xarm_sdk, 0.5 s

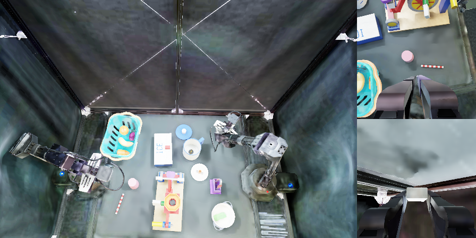R 325 -330 51, 58 -50 -64, 64 77 -2, 27. L -50 297 305, -7 -39 -92, -98 19 0, 0. Camera -229 5 1247, 44 -1 -90, 2 -100 2
right.set_servo_cartesian([324.9, -329.6, 50.6, -178.6, 50.3, 141.1])
right.set_gripper_position(381)
left.set_servo_cartesian([-50.4, 297.1, 304.7, -179.9, -23.1, -100.8])
left.set_gripper_position(0)

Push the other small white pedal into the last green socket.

right.set_servo_cartesian([254.4, -289.6, 158.3, -170.7, 56.8, 165.9])
right.set_gripper_position(0)
left.set_servo_cartesian([-50.3, 297.2, 304.5, -179.9, -23.1, -100.8])
